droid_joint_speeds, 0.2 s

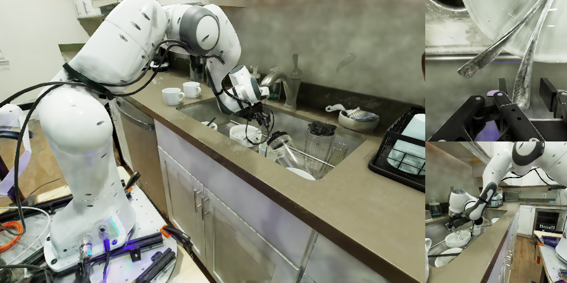R joints 1 47 4 -91 -52 164 57, 792 84 -101, 51 -13 -85, 12 99 -8, 44. Camera -27 -498 352, 55 67 -49, 77 -64 -1

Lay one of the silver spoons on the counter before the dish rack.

[0.03, 0.00, -0.04, 0.00, -0.02, 0.01, 0.04, 0.96]
